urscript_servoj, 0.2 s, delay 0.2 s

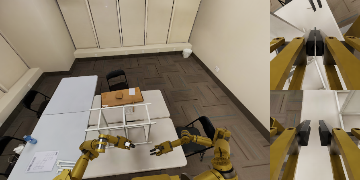R joints -55 37 29 -110 80 45 -35, 289 -117 248, 0 72 -70, 100 0 0, 17. L joints 26 80 -38 -116 -64 101 12, 318 61 399, 7 -53 -85, -90 33 -28, 1. Camera -43 52 1480, 70 -5 -71, -9 -100 -2
servoj([-0.9545, 0.6425, 0.5130, -1.9273, 1.3902, 0.7871, -0.6146]) # right
rq_move(206) # right
servoj([0.4529, 1.3997, -0.6555, -2.0263, -1.1109, 1.7555, 0.2032]) # left
rq_move(252) # left

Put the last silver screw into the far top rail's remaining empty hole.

servoj([-0.8851, 0.5475, 0.4718, -1.9752, 1.4768, 0.7746, -0.6308]) # right
rq_move(204) # right
servoj([0.1372, 1.3984, -0.8055, -1.9561, -1.3676, 1.9767, 0.3752]) # left
rq_move(255) # left
